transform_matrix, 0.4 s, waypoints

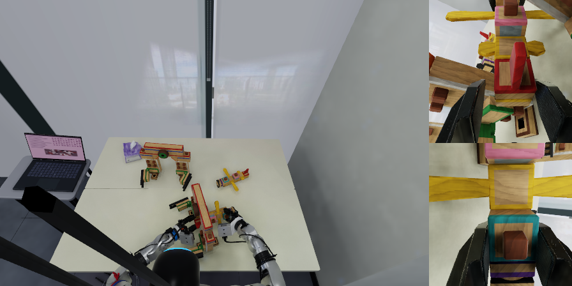R 353 -155 78, 74 48 -47, 46 14 88, 31. L 323 -21 76, 59 -78 -18, -45 -13 -88, 45. Camera -62 -68 1000, 68 -4 -73, -3 -100 2
right matrix: -0.485 0.462 0.743 0.353 0.867 0.143 0.477 -0.155 0.114 0.875 -0.470 0.078; gripper: 0.031
left matrix: -0.668 -0.448 0.594 0.323 -0.607 -0.133 -0.783 -0.021 0.430 -0.884 -0.183 0.076; gripper: 0.045

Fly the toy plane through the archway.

right matrix: -0.484 0.467 0.740 0.360 0.867 0.145 0.476 -0.177 0.115 0.872 -0.476 0.078; gripper: 0.000
left matrix: -0.671 -0.449 0.590 0.312 -0.607 -0.125 -0.785 -0.007 0.426 -0.885 -0.189 0.078
